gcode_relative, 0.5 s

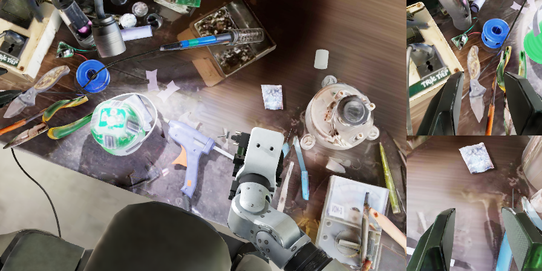R 276 -46 36, 73 10 -67, 14 -99 0, 41. L 197 359 116, 60 -42 -68, -53 -84 6, 37. Camera 111 -7 1017, 14 6 -99, 39 -92 0

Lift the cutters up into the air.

T1 G91 G1 X-33.9 Y-12.6 Z-5.4 A-0.3 B-3.2 C-7.2 S41.7
T2 G91 G1 X0.0 Y0.0 Z0.0 A0.0 B0.0 C0.0 S36.4
